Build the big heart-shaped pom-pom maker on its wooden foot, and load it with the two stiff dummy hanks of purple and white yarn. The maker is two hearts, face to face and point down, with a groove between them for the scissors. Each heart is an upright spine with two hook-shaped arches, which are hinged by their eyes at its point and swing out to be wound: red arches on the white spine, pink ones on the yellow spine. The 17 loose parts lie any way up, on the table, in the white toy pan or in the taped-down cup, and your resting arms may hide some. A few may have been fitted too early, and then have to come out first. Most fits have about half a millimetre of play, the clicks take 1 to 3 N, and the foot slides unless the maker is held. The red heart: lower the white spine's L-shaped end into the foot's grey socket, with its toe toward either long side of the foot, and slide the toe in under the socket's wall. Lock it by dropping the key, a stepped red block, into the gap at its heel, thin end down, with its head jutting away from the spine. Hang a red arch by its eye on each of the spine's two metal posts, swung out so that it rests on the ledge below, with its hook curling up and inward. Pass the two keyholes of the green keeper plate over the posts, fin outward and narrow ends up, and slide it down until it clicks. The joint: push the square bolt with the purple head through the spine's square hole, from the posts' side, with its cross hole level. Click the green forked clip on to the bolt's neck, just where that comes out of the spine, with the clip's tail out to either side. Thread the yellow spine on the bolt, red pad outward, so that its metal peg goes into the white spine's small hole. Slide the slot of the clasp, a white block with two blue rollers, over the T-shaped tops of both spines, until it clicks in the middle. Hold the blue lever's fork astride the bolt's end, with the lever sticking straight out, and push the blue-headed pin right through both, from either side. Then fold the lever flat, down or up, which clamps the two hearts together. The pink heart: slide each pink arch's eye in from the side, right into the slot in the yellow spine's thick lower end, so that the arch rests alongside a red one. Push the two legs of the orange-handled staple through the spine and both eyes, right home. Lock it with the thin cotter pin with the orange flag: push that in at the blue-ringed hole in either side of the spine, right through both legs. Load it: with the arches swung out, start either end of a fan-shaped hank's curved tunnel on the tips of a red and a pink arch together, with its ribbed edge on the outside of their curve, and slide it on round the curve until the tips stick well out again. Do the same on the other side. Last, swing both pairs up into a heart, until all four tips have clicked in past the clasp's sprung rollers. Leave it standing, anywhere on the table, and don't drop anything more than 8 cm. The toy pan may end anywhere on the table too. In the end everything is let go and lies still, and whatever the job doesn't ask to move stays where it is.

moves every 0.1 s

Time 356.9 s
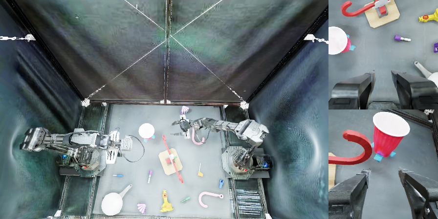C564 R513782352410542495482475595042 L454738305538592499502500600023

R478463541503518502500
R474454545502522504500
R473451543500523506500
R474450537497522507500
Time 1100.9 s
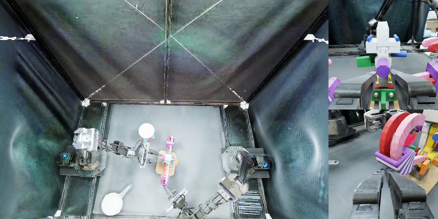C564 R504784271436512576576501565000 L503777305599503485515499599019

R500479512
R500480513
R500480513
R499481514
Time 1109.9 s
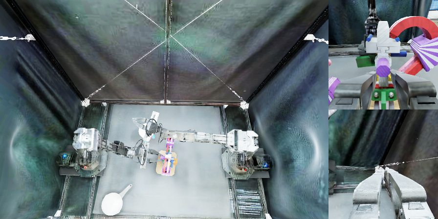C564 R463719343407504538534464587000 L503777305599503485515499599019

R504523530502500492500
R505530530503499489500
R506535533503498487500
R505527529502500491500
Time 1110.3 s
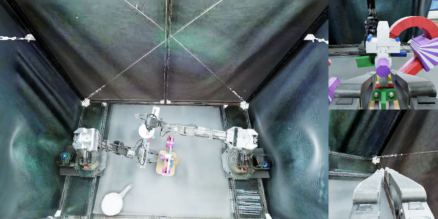C564 R466726353408513536527456586000 L503777305599503485515499599019

R507528529501500492500
R509532528501499490500
R511537531501498488500
R509528528500500491500
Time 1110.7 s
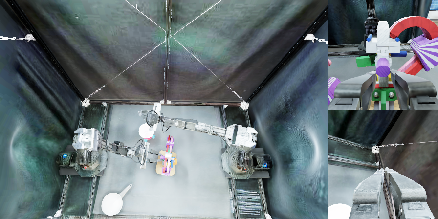C564 R468735361409523534519451585000 L503777305599503485515499599019

R511529527499499492500
R513532526500498491500
R515537527499497490500
R512528524497499493500
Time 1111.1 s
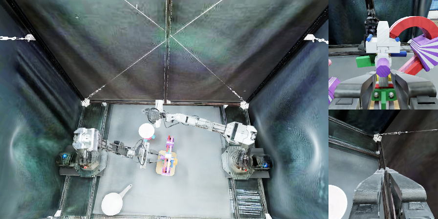C564 R473743367410532531510447584000 L503777305599503485515499599019

R514529523496499494500
R516532521497498492500
R519538522496497490500
R515528521497499493500
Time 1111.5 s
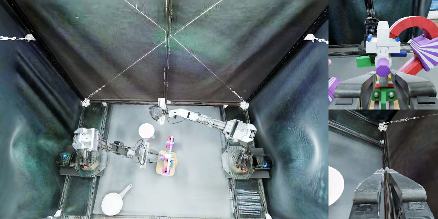C564 R478752373412540526502448585000 L503777305599503485515499599019

R516530519496498493500
R519533518496497492500
R523538519495496490500
R518530517496498493500
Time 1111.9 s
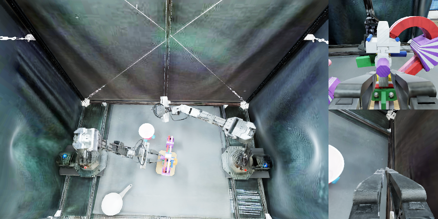C564 R484761377415549521493451587000 L503777305599503485515499599019

R519530515496497493500
R522533511495495493500
R526538512494494492500
R521528513495498494500
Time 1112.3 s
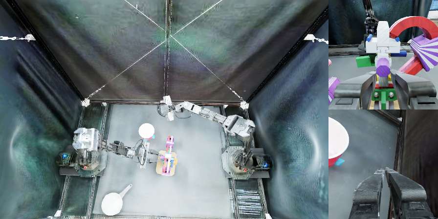C564 R489769379418555513483454587000 L503777305599503485515499599019

R522528510493498495500
R524533506492495494500
R529537505491493493500
R523527508493496495500
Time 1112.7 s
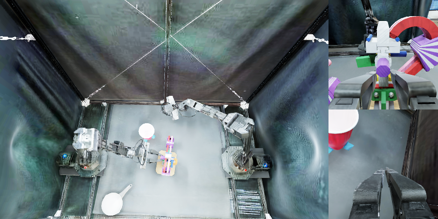C564 R498778381421562503473462588000 L503777305599503485515499599019

R523526503492496497500
R525529497490493497500
R530535495488492496500
R532533494486491498500
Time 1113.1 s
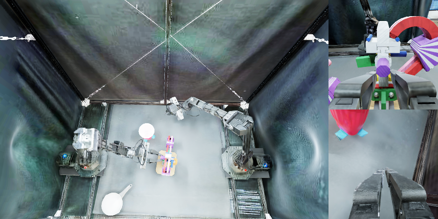C564 R505785380424565492464469588000 L503777305599503485515499599019

R533532490484491500500
R526526490486493501500
R524523485485492503500
R524522480483490505500
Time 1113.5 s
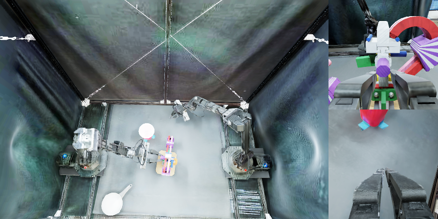C564 R516794374426560470452483586000 L503777305599503485515499599019

R523519476481489507500
R521515475481490509500
R515511473481491511500
R512509472481491512500
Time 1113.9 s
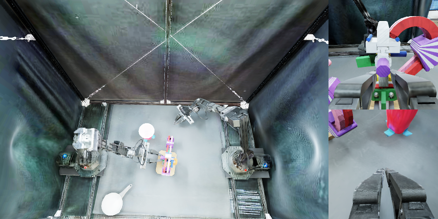C564 R522798365426544449441493580000 L503777305599503485515499599019

R506505471482492513500
R502503471482493514500
R498503471483494514500
R495503472484494513500
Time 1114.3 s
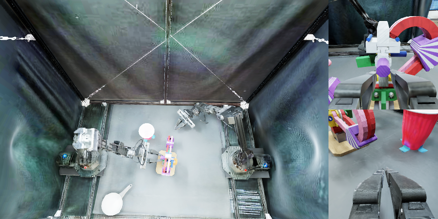C564 R522798356426521436434497575000 L503777305599503485515499599019

R494503476487495510500
R493503481491497506500
R492502486494499503500
R492503490496500502500
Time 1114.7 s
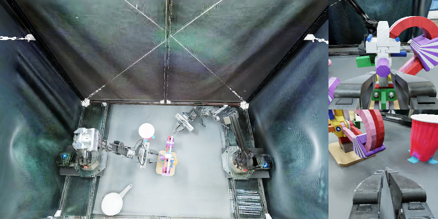C564 R520798349428511432431498572000 L503777305599503485515499599019

R494503490496500501500
R496504493497501501500
R496504494
R496505494
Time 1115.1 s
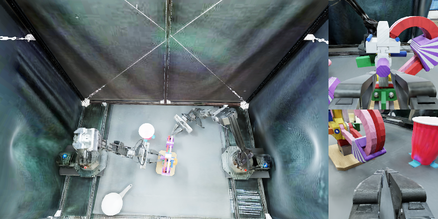C564 R517798347428509432431497572000 L503777305599503485515499599019

R495505492
R495504493
R498505495
R500504497
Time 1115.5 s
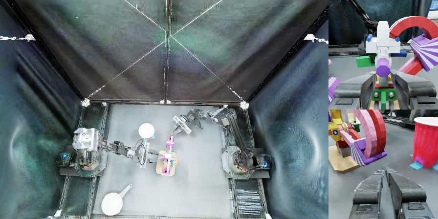C564 R516798345428509431431497572000 L503777305599503485515499599019

R501503499
R501503499
R501504499
R501504499
R501503499
R501502500
R501502500
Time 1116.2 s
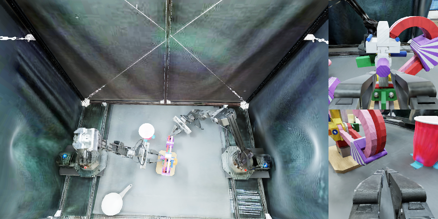C564 R516798345427509432431498573000 L503777305599503485515499599019

R501502499
hold
R501502499
hold
R499501498
R498501496
R498501497
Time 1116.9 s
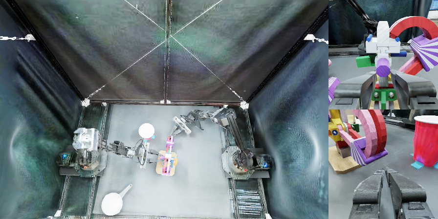C564 R516799345427508432432499573000 L503777305599503485515499599019

R498501498
hold
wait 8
R501500494500498499500
R502500488500497497500
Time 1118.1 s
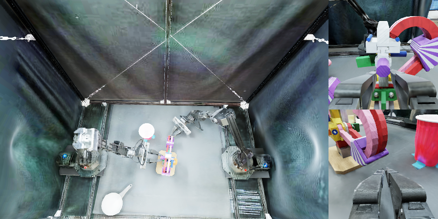C564 R515799343428508431431499572000 L503777305599503485515499599019

R502497486500497498500
R501492487
R500487490
R499486490
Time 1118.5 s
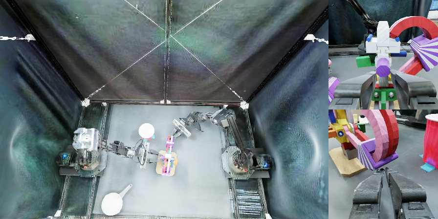C564 R516799339429509430429501571000 L503777305599503485515499599019

R499483494
R499480499
R499477499
R500476498
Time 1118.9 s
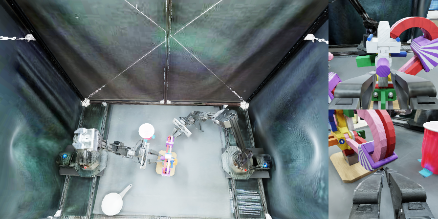C564 R515794339429510430430501571000 L503777304599503485515499599019

R501476497
R501477497
R500477496
R500478496
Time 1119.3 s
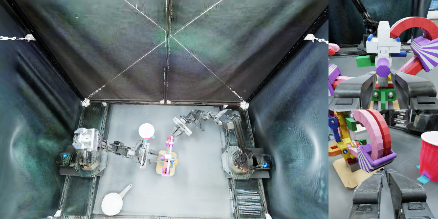C564 R515788339429510430430501571000 L503777304599503485515499599019

R500478495
R500478495
R500477494
R500478493
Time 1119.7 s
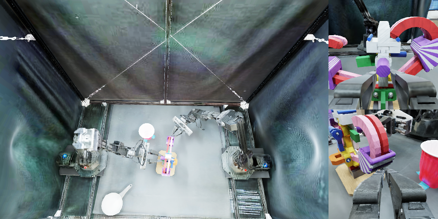C564 R515782337429510430430501571000 L503777304599503485515499599019

R499478492
R499479492
R499480492
R499480491
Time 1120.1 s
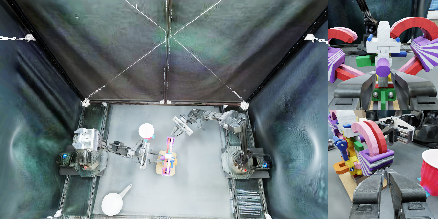C564 R515777335430510430429501571000 L503777304599503485515499599019

R499480491
R499480490
R499482490
R499483489
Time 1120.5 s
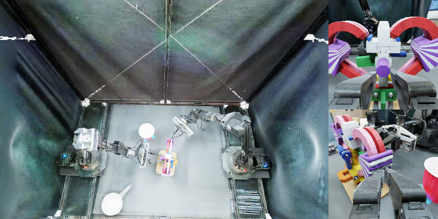C564 R514771332430510430429500571000 L503777304599503485515499599019

R498483487
R499483487
R498483483
R497484482
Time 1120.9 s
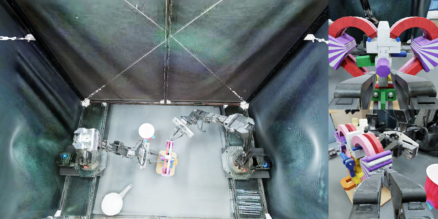C564 R514767329429510430430500571000 L503777304599503485515499599019

R498489487
R499493490 L500500502
R500495491 L500500502
R500495492 L500500502
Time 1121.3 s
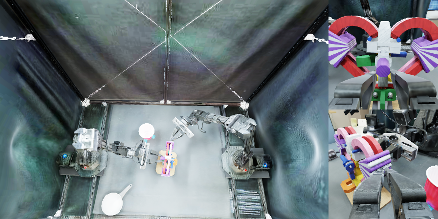C564 R514766328428510431431500572000 L503777304599503484516499599019

R500495491
R500495491 L500500502
R500496491
R499495491 L500500502
R499495491
R499496492 L500499502
R499496493 L500500502
R499496492
R499497493 L500500502
R499498493 L500500502
R500498492 L500499502
R500498492 L501500502
R500498493 L500500502
R499498493 L501500503
R499499494 L501500503
R500499493 L501500503
R499500493 L501500502
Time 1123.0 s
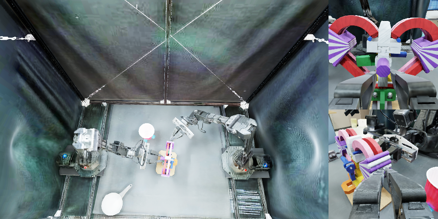C564 R514765328428510431431500572000 L503777304599503484516499599019

R500499493 L501500502
R500499494 L501500503
R499499494 L501500502
R500499494 L501499503
R500500494 L501500502
R500500494 L501500503
R500499494 L501500503
R500500493 L501500502
R500500494 L501500503
R500499494 L501500502
R499499494 L501500503
R499500494 L501500503
R500503497 L501500503
R501504500 L501499502
R501506502 L501500503
R501508504 L501500503
R500508505 L501500502
R501510507 L501500502
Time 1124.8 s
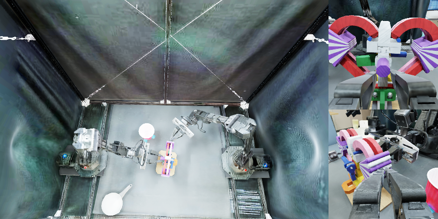C564 R514765328429508430430500571000 L503777304599503484516499599019

R502512509 L501500503
R502512510 L501500503
R502511509 L501499503
R501508509 L500500502
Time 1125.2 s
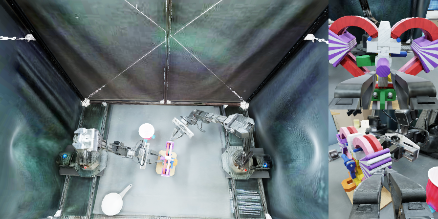C564 R514766328430508429429500570000 L503777304599503484516499599019

R501508508 L500500502
R501507509 L500500502
R501507509 L500500502
R501507509 L500500502
R501507509 L500500502
R501507508 L500500502
R501505507 L500500502
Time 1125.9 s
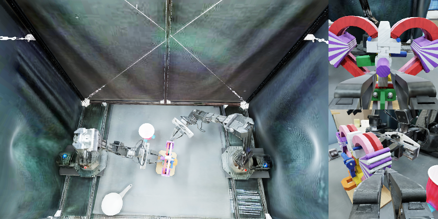C564 R514767328430509429429500570000 L503777304599503484516499599019

R501504507
R501504506
R501504507
R501503506
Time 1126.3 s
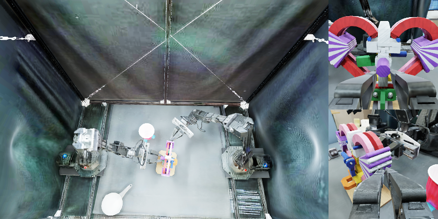C564 R514768329430509429429500570000 L503777304599503485515499599019

R501502506
R500501506
R500502505
R501502505
R501502505
R500502505
R500502505
R500502505
R500501505
R500501505
R500501505
R501502505
R500502505 L500500501500500500520
R500501505 L500499503500500500520
R500501504 L500500501500500500513
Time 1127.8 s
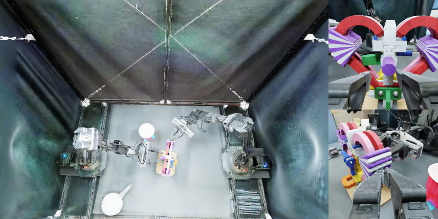C564 R514768329430510429428501570000 L503777307599504487513499599037

R500500505 L500499494
R500500505 L500499493
R500500504 L500498493
R500500504 L500499493
R500500505 L500499493
R500500505 L500499493
R500500505 L500498493
R500500505 L500498493
R500500504 L500499493
R500499503 L500499492
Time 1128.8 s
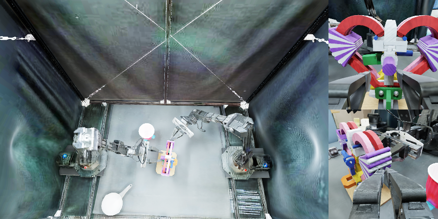C564 R514769329430510429429500570000 L503778307599504487513499599038

R500499503 L500498493
R500500503 L500499492
R500500503 L500498492
L500498492
L500498492
L500498492
L500498492
R506499507 L493498493
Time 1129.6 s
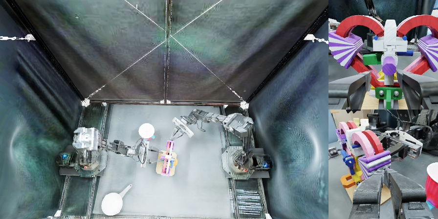C564 R514769330430510429429500570000 L503778307599504487513500599038

R511498512 L486498494
R518497518500500500518 L480498494500503499500
R522496521500500500518 L477498494501503499500
R522494521500500500532 L476498493501503499511
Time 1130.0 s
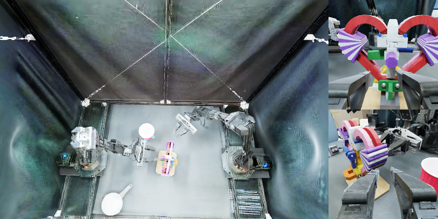C564 R520768336429509430430500571021 L497778309599504488512500599040

R521492518500500500520 L476497492500503499511
R517491514500499500535 L475491493500503499519
R514491511501499500526 L477486493501504499513
R511491508501499500515 L480485493501503499507
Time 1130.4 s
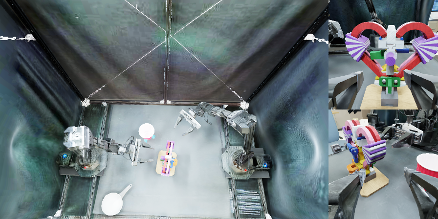C564 R526767342429509430430500571060 L490774310599503488512499599060

R507492504 L486491491500503500500
R505493503 L488494490500504501500
R505494502 L489494491500504500500
R505493502 L489495492500503500500
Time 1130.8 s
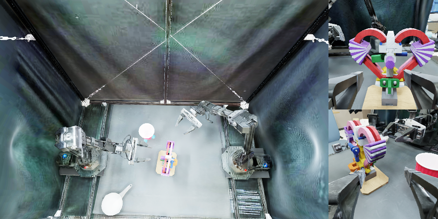C564 R528766344430509430429500571060 L487771311599503488512499599060

R504494501 L490496491500503501500
R504494502 L491497490500503501500
R503494502 L491496491500503500500
R504494502 L491497491499503501500
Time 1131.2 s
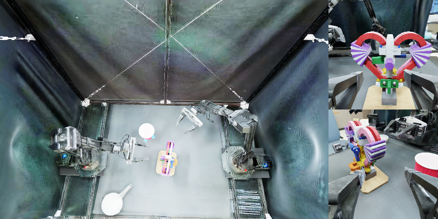C564 R528765345430509430429500571060 L484768311599503488512499599060

R503494501 L492498492499503501500
R502494500 L495500491500503501500
R501494499 L497503490500504501500
R501495499 L498502490500503500500
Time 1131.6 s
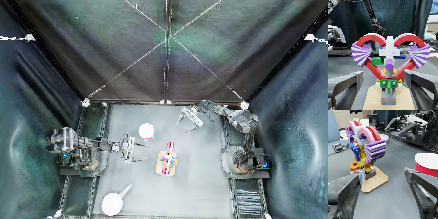C564 R529765345430509430429500571060 L483767311599503488512499599060

R501495499 L498503490500503500500
R502495499 L498503491500503501500
R502495499 L498504489500504501500
R501495499 L498503490500504501500
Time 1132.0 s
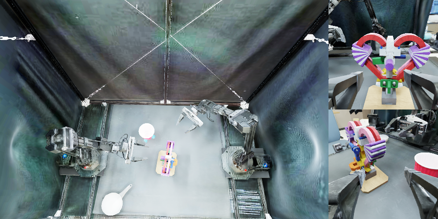C564 R529765345430509430429500571060 L483767311599503488512499599060

R501495498 L498502490500503500500
R501495498 L498502491
R501496498 L498502490500503500500
R501495498 L498503489500504501500
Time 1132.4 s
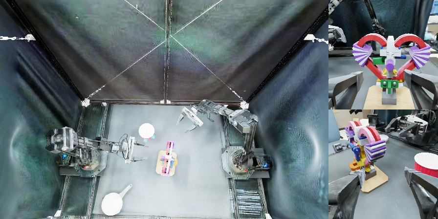C564 R529765345430509430429500571060 L483767311599503488512499599060

R501495499 L499504489500504501500
R501496498 L498503489500504501500
R501496498 L498503490500503501500
R501496499 L499503491
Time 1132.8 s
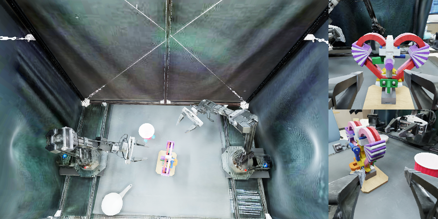C564 R529765345430509430429500571060 L483767311599503488512499599060

R501496498 L499503490500503500500
R501496499 L499502490500503500500
R501495498 L499502489500504500500
R501496499 L498503489500504501500
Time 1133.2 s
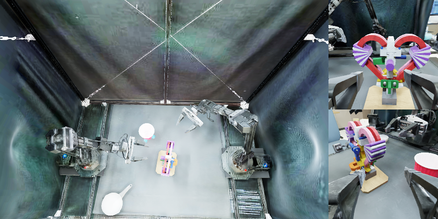C564 R529765345430509430429500571060 L483767311599503488512499599060

R501496499 L498504489500504501500
R501496499 L498503490500503501500
R501496499 L499502490500503500500
R501496498 L498503490500503501500
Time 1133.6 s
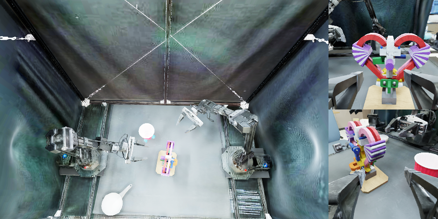C564 R529765345430509430429500571060 L483767311599503488512499599060

R501496499 L499502490500503500500
R501497499 L499502489500504500500
R501498499 L499502489500504500500
R501497499 L498504489500504501500
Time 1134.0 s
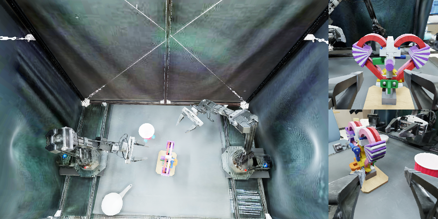C564 R529765345430509430429500571060 L483767311599502488512499599060

R500497499 L499503490500503501500
R501497499 L499503490500503501500
R501497499 L498503489500503501500
R500497499 L498503489500504500500
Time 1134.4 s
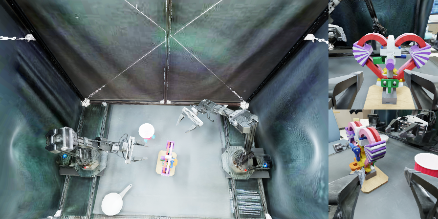C564 R529765345430509430429500571060 L483767311599503489511499599060

R501497499 L499502489500504500500
R501497499 L498503489500504501500
R501497499 L499504489500503501500
R500497499 L499503490500503501500
